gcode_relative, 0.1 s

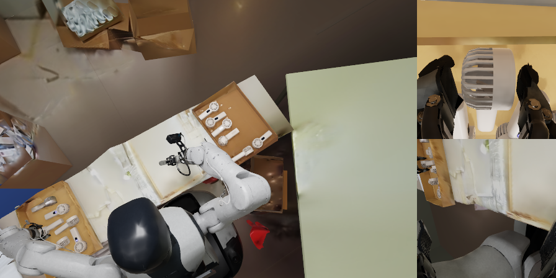R 328 -154 274, 32 67 -67, 0 -71 -71, 119. L 338 680 33, -2 7 -100, 99 15 -1, 62. Camera 102 -268 1490, 19 -9 -98, -47 -88 -1

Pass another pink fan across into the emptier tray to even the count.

T1 G91 G1 X0.0 Y0.0 Z0.0 A0.0 B0.0 C0.0 S120.2
T2 G91 G1 X0.5 Y-0.1 Z0.1 A0.0 B0.0 C0.0 S68.0
